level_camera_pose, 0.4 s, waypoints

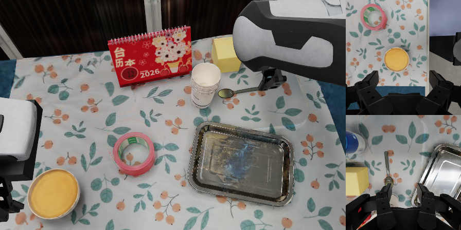R 206 614 398, -1 100 -1, 14 -1 -99, 44. L -236 477 124, 1 100 -1, 6 -1 -100, 85. Camera 785, 0 90 43, 100 0 0
R551653349499600499514499401044 L441619281501600499506499400085

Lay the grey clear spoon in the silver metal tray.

R548683362500600500521500402039
